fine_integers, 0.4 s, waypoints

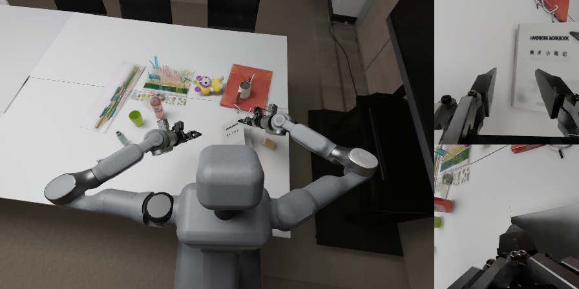R 557 -84 138, 44 61 -66, 11 -77 -63, 1. L 421 137 197, 51 -48 -72, 6 -81 58, 44. Camera -155 27 1206, 46 1 -89, 3 -100 1
55744,-8403,13832,-23662,658,-6077,75,42063,13718,19720,24580,2910,6488,4396

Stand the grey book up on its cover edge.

51511,-3172,21300,-20884,-3705,-9632,0,42034,13717,19710,24586,2910,6474,4362
